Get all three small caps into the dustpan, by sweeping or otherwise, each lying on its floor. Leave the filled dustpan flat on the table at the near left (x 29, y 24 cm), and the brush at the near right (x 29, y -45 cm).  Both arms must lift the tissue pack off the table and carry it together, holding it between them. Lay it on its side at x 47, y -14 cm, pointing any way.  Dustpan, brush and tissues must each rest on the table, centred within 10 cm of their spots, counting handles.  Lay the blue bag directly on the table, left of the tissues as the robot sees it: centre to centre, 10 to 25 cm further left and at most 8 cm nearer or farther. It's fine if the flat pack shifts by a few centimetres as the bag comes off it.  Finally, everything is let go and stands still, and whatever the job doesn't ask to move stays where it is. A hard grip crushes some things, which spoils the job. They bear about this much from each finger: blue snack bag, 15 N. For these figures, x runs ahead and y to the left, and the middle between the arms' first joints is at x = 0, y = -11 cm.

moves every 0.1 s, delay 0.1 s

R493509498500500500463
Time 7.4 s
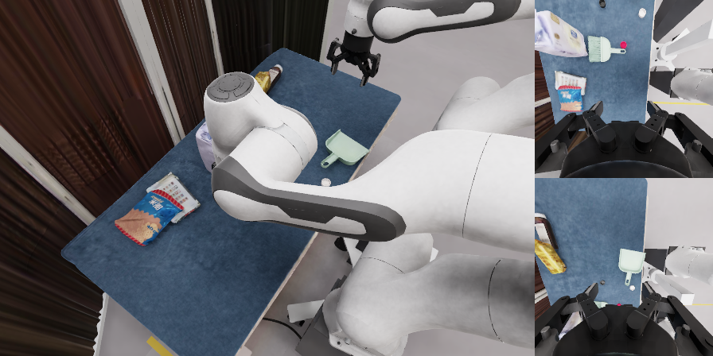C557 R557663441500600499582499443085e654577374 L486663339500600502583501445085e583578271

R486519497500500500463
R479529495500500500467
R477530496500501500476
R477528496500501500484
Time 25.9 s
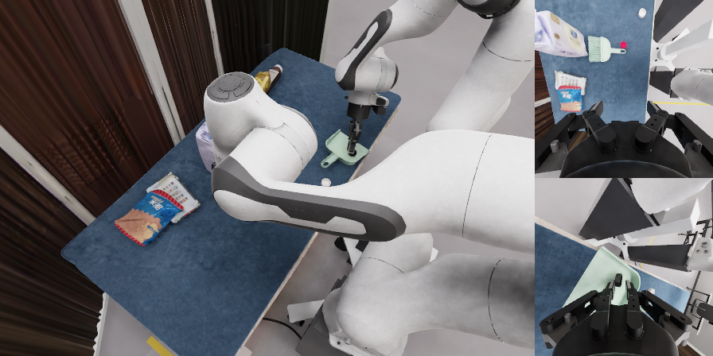C557 R573729428491583445486444418022e609574414 L486663339500600502583501445085e583578271

hold
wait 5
R501495505
R502489510
R502483512
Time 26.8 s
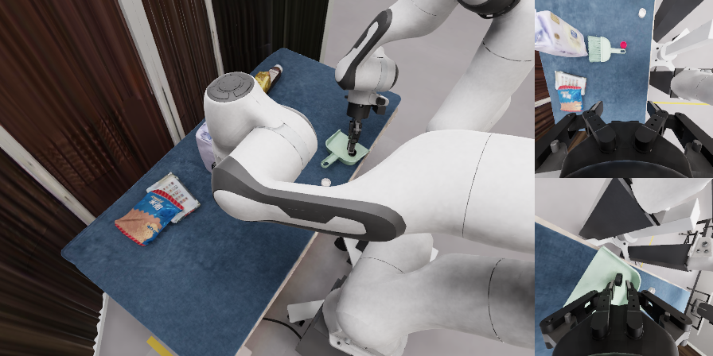C557 R572729429491583445486445418022e610573413 L486663339500600502583501445085e583578271

R502482510
R501486502503495500500
R499488497506490501500
R496488490510486502500
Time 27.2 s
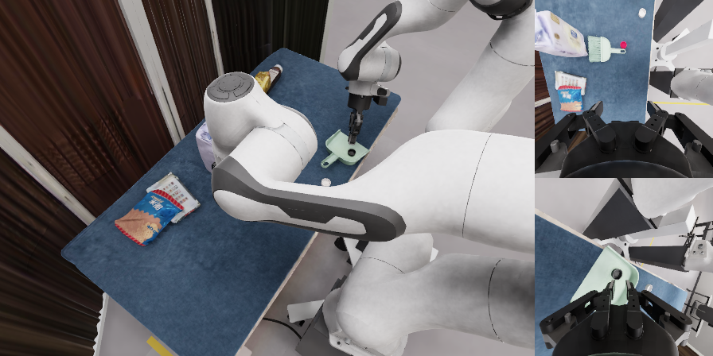C557 R572723432492584447490446416022e614572408 L486663339500600502583501445085e583578271

R495488488511485503500
R491492481511485503500
R487496475511485503500
R482500470512485503500
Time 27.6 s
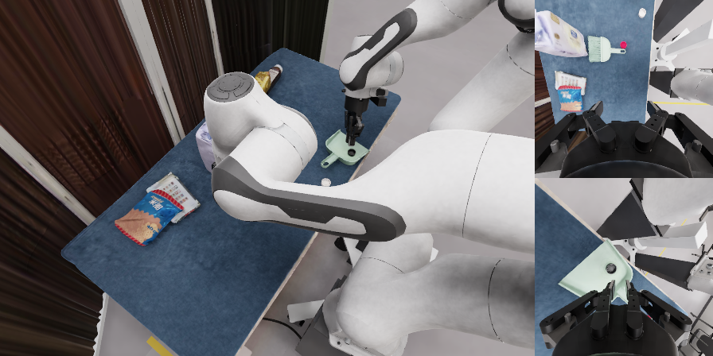C557 R569719427499591459512460409022e620570397 L486663339500600502583501445085e583578271

R481502469512486503500
R490501481506492502500
R490502482506492502500
R486501480508488503500
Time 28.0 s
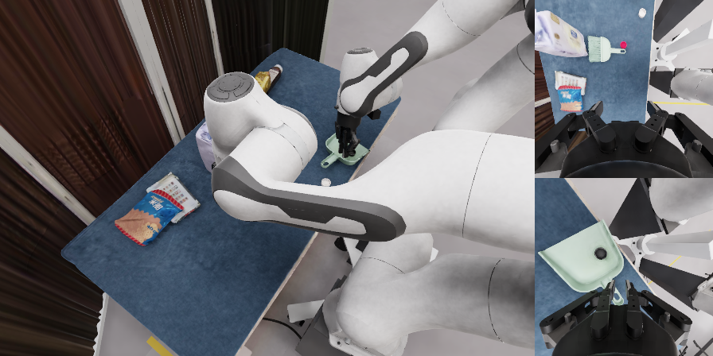C557 R562719416502596472529472408022e623570390 L486663339500600502583501445085e583578271

R488501480508491502500
R489501478508492501500
R489502483508489502500
R488502481507490502500
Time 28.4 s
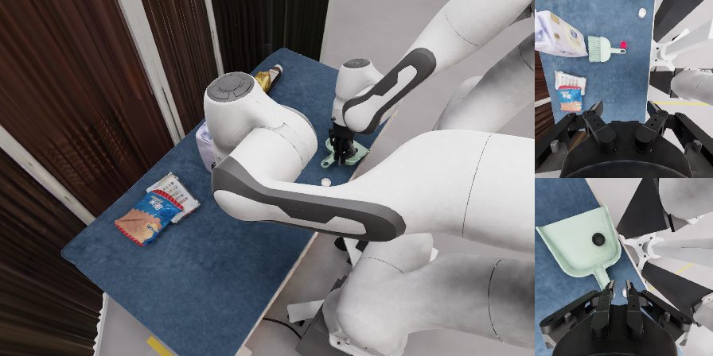C557 R557720409502598483543483411022e624570387 L486663339500600502583501445085e583578271

R491502482505493501500
R492502490505493501500
R490502486506492501500
R492501487505494501500
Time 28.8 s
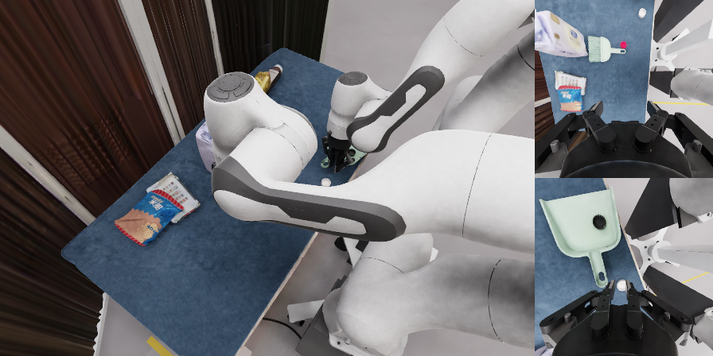C557 R552720402502600491554492417022e623570385 L486663339500600502583501445085e583578271

R496500494503497501500
R496500496502497501500
R497501495502497501500
R496501493503497500500
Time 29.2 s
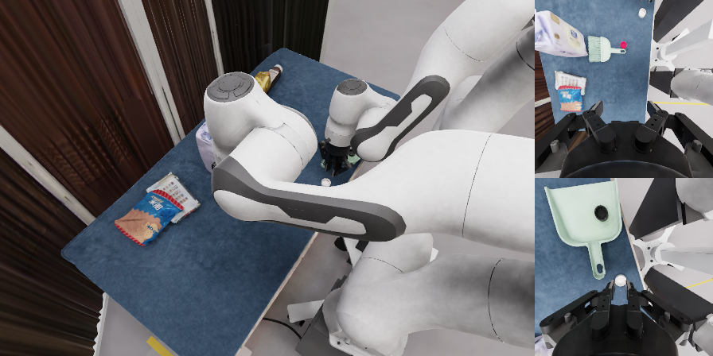C557 R550720398501600496559496419022e622570384 L486663339500600502583501445085e583578271

R496501494503497500500
R496501495503497501500
R497501496502497501500
R499501497
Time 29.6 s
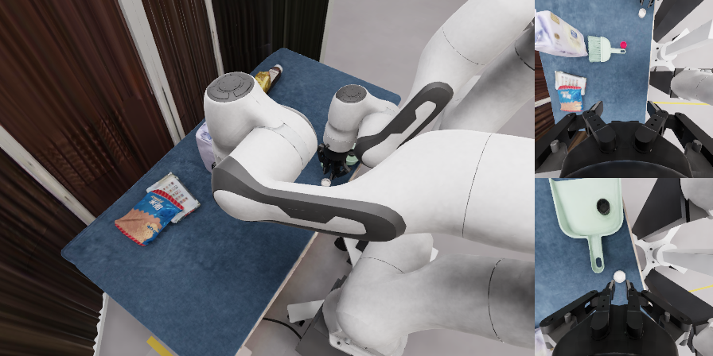C557 R549721396500600499563499422022e621570384 L486663339500600502583501445085e583578271

hold
hold
hold
hold
R500508502500499500526
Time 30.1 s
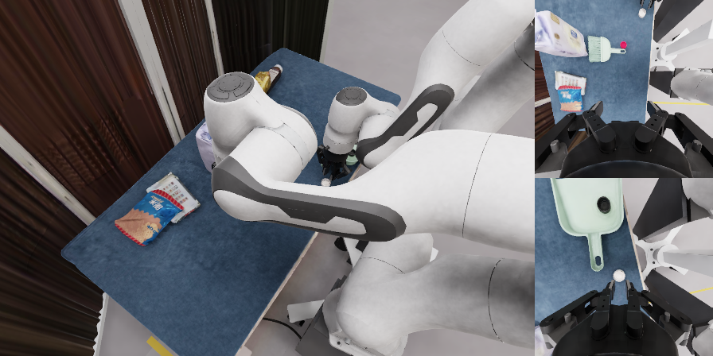C557 R548721395500600500564500423022e620571384 L486663339500600502583501445085e583578271

R500516502500497500526
R500522502500497500523
R500518502500497500514
R499513502500497500506
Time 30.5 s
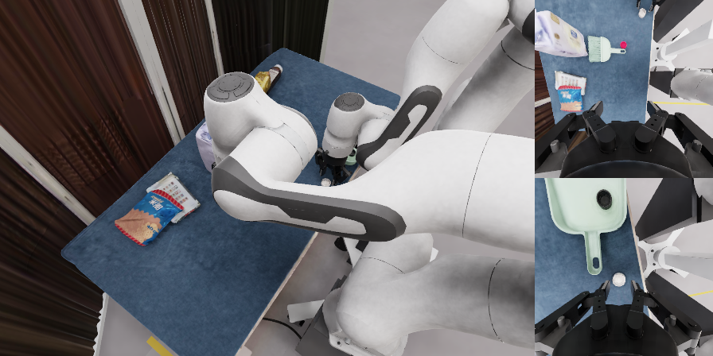C557 R549727396500600500566500425045e612571389 L486663339500600502583501445085e583578271

R499507501
R499507500
R499506500500499500500
R500508500
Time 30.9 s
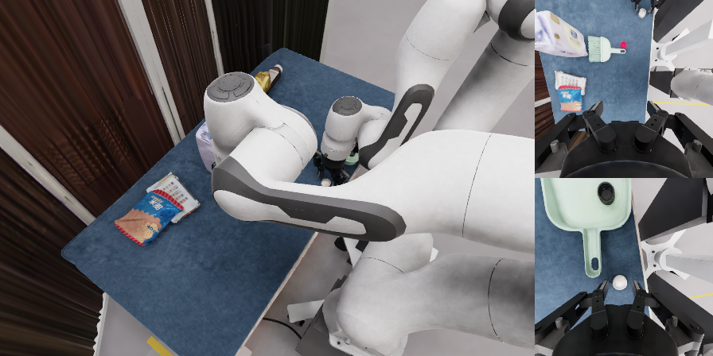C557 R548730396500600500568499427048e605572394 L486663339500600502583501445085e583578271

R500508502500499500500
R500507502
R500506501500499501500
R499503500
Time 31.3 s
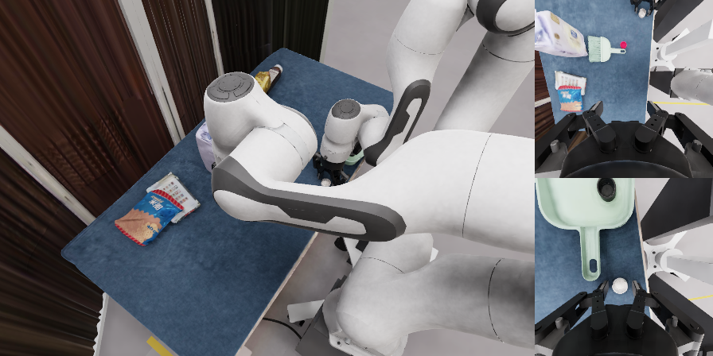C557 R549734396500600500569499428048e601574400 L486663339500600502583501445085e583578271

hold
hold
hold
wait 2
R500500501501500500460
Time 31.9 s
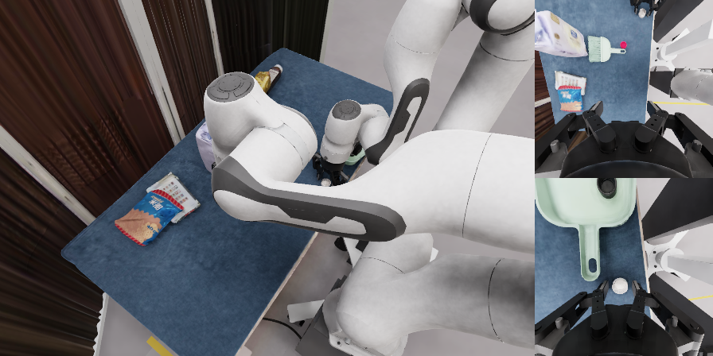C557 R548734396500600499569500428048e600574401 L486663339500600502583501445085e583578271

R500500500501499500460
R500500500500500500460
R500500500500500500465
R500500501500500500472
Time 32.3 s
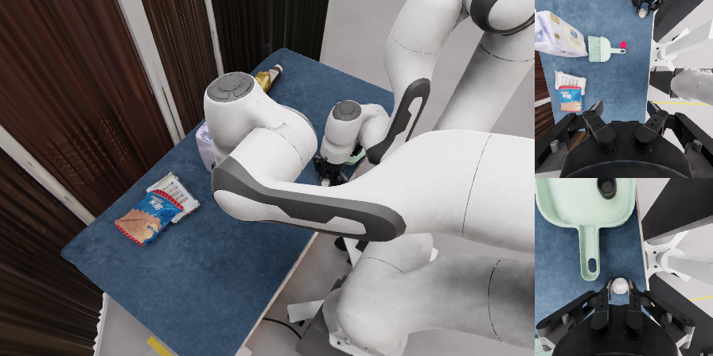C557 R548734396500600500569500428028e600574401 L486663339500600502583501445085e583578271

R500500500500500500472
R500500500500500500472
hold
hold
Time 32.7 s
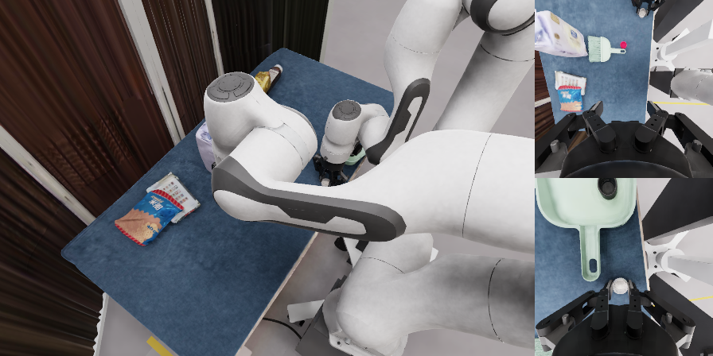C557 R548734396500600500570500428028e600574400 L486663339500600502583501445085e583578271

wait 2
R500489500
R500478500
R505462507e560488440
R511453512500499499490e578492437
